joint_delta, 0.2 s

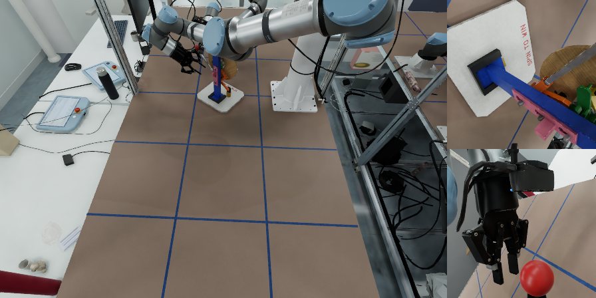R joints 45 -53 68 13 120 79, 557 -71 255, 19 92 -34, 49 -39 -78, 8. L joints -51 -179 -23 -35 -148 63, 544 65 238, -77 1 -63, -56 -48 68, 39. Camera 383 1114 1006, 2 -57 -82, -100 -4 0

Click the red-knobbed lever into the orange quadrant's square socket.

R495499500500497498492 L500500500500500500501
